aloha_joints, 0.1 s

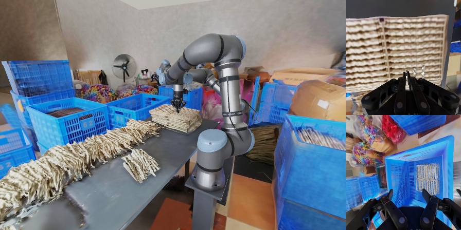R joints -99 -146 -32 -56 93 85, 951 -578 256, 58 -4 -82, -81 5 -58, 87. L joints -126 -108 -97 -66 90 57, 400 -144 143, -1 0 -100, -100 5 1, 8. Camera -142 892 524, 47 -82 -33, -87 -50 1
[-2.194, -1.885, -1.687, -1.144, 1.573, 0.996, 0.09, -1.730, -2.553, -0.562, -0.981, 1.628, 1.484, 1.00]

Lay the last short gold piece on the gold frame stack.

[-2.194, -1.885, -1.687, -1.144, 1.573, 0.996, 0.28, -1.730, -2.553, -0.562, -0.981, 1.628, 1.484, 1.00]
